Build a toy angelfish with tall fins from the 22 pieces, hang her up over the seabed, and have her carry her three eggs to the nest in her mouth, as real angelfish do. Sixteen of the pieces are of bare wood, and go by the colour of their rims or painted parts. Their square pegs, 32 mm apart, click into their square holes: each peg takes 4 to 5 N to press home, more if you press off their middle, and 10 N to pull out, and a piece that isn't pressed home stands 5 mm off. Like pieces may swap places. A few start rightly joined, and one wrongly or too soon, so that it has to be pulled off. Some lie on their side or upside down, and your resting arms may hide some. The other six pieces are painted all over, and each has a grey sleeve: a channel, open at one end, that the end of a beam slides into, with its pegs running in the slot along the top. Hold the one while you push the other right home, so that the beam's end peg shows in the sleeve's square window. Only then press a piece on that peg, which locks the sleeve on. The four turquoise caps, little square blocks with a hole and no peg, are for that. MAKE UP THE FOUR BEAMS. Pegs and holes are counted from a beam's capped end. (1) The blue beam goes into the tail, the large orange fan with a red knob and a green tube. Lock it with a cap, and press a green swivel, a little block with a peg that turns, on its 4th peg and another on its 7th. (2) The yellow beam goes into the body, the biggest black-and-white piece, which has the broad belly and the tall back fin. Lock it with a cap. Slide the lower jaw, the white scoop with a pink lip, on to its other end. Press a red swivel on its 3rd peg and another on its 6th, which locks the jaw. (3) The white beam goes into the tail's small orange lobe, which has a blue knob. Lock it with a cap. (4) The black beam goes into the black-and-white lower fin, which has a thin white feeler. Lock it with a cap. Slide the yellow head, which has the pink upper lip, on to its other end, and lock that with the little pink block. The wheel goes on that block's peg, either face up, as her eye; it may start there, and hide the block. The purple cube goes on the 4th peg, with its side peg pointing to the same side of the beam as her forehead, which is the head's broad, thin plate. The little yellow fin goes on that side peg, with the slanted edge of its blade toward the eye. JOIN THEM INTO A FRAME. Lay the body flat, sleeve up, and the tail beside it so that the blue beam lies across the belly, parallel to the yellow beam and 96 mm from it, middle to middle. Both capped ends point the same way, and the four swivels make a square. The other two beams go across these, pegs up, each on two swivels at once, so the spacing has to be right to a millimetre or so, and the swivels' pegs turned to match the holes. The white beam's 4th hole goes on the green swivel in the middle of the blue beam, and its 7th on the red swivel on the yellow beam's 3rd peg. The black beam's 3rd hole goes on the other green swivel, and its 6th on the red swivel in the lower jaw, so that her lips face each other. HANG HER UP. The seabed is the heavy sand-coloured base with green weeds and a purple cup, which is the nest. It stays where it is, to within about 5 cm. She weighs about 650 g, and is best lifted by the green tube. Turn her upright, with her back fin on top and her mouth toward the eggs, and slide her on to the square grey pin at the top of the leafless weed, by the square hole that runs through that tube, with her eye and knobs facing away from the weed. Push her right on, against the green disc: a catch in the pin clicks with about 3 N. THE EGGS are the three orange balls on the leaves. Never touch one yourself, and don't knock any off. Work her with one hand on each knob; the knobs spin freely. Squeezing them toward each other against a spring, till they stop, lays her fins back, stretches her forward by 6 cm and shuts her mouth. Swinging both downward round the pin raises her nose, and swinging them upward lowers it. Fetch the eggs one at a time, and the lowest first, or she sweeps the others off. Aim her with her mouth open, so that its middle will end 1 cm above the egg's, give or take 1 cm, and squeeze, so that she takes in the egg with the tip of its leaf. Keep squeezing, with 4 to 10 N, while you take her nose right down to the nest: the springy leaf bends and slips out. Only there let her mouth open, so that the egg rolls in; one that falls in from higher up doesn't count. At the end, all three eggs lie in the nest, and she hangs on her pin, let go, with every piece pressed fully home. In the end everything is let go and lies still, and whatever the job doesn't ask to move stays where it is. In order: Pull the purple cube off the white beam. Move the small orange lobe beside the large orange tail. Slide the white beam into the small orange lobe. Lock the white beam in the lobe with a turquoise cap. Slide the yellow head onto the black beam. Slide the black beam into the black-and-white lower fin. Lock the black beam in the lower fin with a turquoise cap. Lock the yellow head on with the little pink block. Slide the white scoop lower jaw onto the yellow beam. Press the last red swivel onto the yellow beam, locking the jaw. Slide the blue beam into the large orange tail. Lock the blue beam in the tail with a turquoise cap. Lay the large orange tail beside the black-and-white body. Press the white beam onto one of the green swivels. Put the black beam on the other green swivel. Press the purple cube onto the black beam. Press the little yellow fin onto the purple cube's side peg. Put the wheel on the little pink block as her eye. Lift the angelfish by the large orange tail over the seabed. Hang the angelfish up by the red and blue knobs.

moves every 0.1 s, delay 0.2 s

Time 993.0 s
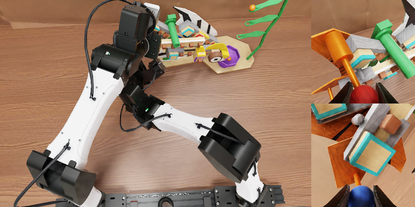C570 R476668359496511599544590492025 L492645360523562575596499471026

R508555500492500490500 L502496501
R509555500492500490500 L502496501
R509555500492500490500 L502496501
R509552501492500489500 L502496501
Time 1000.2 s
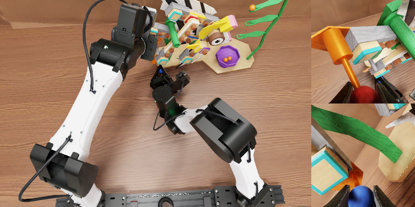C570 R502701364494518598551585487025 L488652360520570568596500471026

R505493500501503499500 L493532494495500502500
R503491500 L493534494494500502500
R503491499 L493533494493501502500
R500489499 L493535494493501502500
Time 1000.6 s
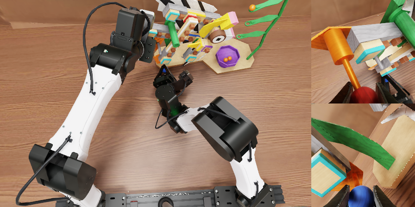C570 R503701365496519598551585486025 L487654361521568570596500472026

R497488499 L493536494493501502500
R496486499 L494538493493501503500
R495483500 L494538492492501503500
R494484500 L494536492492501503500
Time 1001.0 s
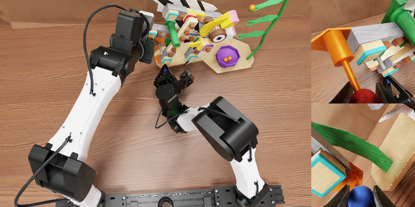C570 R504701365498519598552584485025 L487655361521567571596499472026

R494484500502500502500 L494534491492501503500
R493484500502500502500 L494532491492501503500
R493484500502500502500 L494531491492501503500
R493485500503500502500 L494530491492501503500
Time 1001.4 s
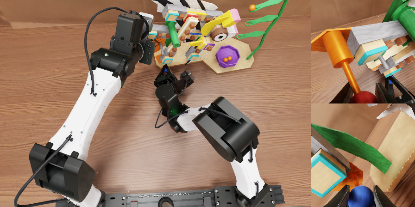C570 R505701365498520598552584484025 L487656361521567571596499472025

R493484500503500503500 L494530491492501503500
R493486500502500502500 L494530491492501503500
R493486500502500502500 L494530491492501503500
R493485500503500502500 L494530491492501503500
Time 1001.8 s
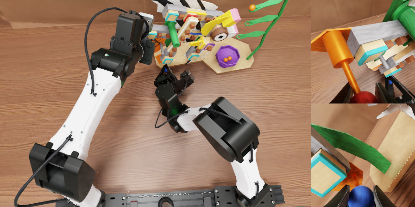C570 R505701365498520598552584484025 L487656361521567571596499472025

R493485500503500502500 L495527491492501503500
R493486500502500502500 L495527491492501503500
R492486500502499502500 L495524492493500503500
R492486500502499502500 L495524492493500503500
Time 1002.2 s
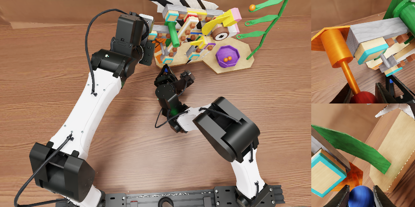C570 R505701365499520598552584484025 L487658361521568571596500471025

R492486500502499502500 L495523492493500502500
R492486500502499502500 L495523492493500502500
R492486500502499502500 L495523491493500502500
R492485500502499502500 L495522491493500503500
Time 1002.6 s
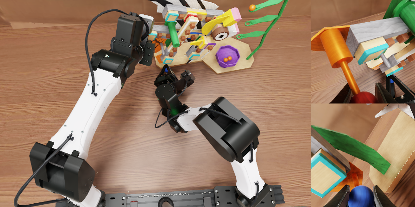C570 R505701365500520598553583483025 L487658361521567571596500471025

R492486500503499503500 L495522491493500503500
R491486501503499503500 L495521491493500503500
R492486501503499503500 L495521491493500502500
R491486501503499503500 L495521491493500502500
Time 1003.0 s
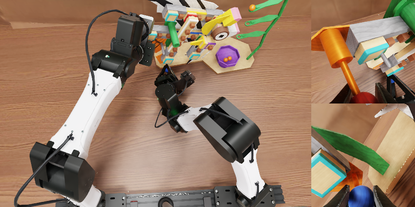C570 R505701365500520598553583483025 L487658361522567571596500471025

R491486501503499503500 L495521491493500503500
R491486501503499503500 L495521491493500503500
R491486501503499503500 L495521491493500502500
R491486501503499503500 L495521491493500502500
R492486501503499503500 L495521491493500502500
R493487501503499503500 L495521491493500502500
R495488501503499503500 L495521491493500503500
R496489501503499503500 L496519492493500502500
R496489501503499503500 L496515493494500502500
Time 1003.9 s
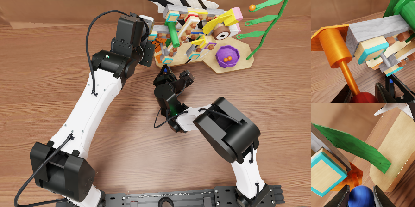C570 R505701365500520598553583483025 L487660361522568570596499471025

R496490501503499503500 L496514494495500502500
R496490501503500503500 L497513494495500502500
R496490501502500503500 L497513494495500502500
R496490501502499503500 L497513494495500502500
R496490501503499503500 L497513494495500502500
R497490501503499503500 L497513494495500502500
R497490501502500502500 L497513495495500502500
R497490501502500502500 L497512495496500502500
R497490501503500503500 L497512495496500502500
R496490501503499503500 L498512495496500502500
R496490501502499503500 L498511495496499501500
R496490501502499503500 L497511495496499501500
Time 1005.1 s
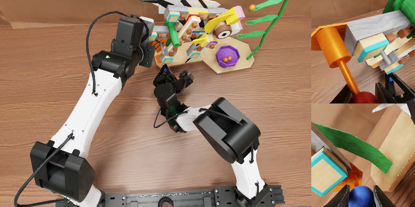C570 R504700364499520598553583483025 L487660360522569569595500470025

R497493501503500503500 L498505497496499501500
R498496501503500502500 L499499498496499501500
R498499501502500502500 L501492500496499501500
R498502501502499502500 L501488501
R499503501 L500486503
R501504502 L500488503501499500514
R503504502 L499490503502498500512
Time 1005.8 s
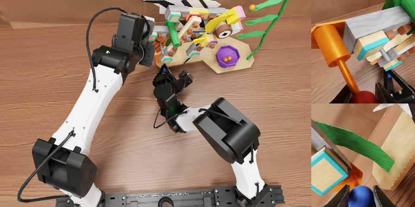C570 R503700364497519598552584485025 L487660360521573565595499470025

R506504502501503501500 L500486507505498499505
R509503504502504501500 L499482508506498499500
R511504504502505500500 L499481508506498499500
R512504504501505500500 L499481508506497499500
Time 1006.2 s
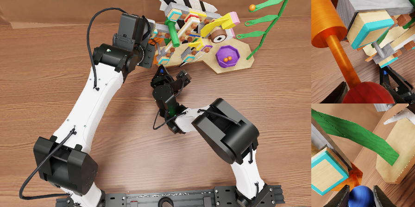C570 R501700363494519598552584486025 L487662359521576562595499469037

R513504505501505500500 L499481508506497499500
R513504505501505500500 L499481508506497499500
R513504505501505500500 L498478507506497499500
R513504505501505500500 L498475506506497499500
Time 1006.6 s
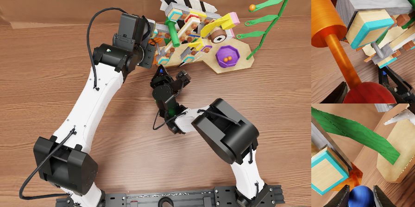C570 R500700363494519598552585487025 L487662358521576561595498469037

R513504505501505500500 L498474506507497499500
R513504505501505500500 L498470507508497499500
R511504504501505500500 L498467507509497498500
R510504503501504500500 L498465507509497498500
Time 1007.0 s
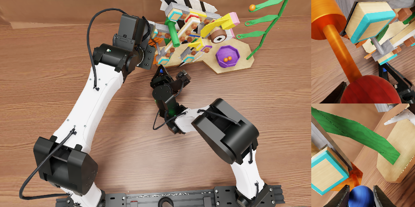C570 R500700363493519598551585487025 L487663357521578560595498469037

R509503503500504499500 L498463507509497498500
R509504502500504499500 L498462507510497498500
R509503502500504499500 L499463508510497498500
R509503502500503499500 L499465508510497498500
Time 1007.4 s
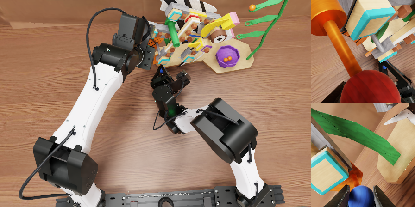C570 R500700363494518598551585488025 L486663357520578559595499469037

R509503502500503499500 L499465508510497498500
R509503502500503499500 L499466508510497498500
R508503502500503499500 L499466508510497498500
R509503502500503499500 L499467508510497498500
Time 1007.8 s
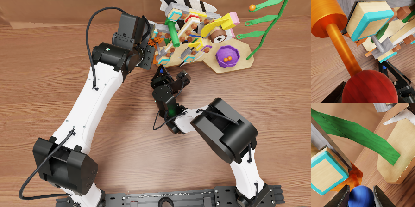C570 R500700363494518598551585488025 L486662357520578559595499469037

R509503502500503499500 L499466508510497498500
R509503502500503499500 L499466508510497498500
R509503502500503499500 L499466508510497498500
R508503502500503499500 L499466508510497498500
R508503502500503499500 L499466508510497498500
R507503502500503499500 L498471506509498498500
R506503501 L498478504507498499500
R506502501 L498483502505498499500
R505502501 L498486502504498499500
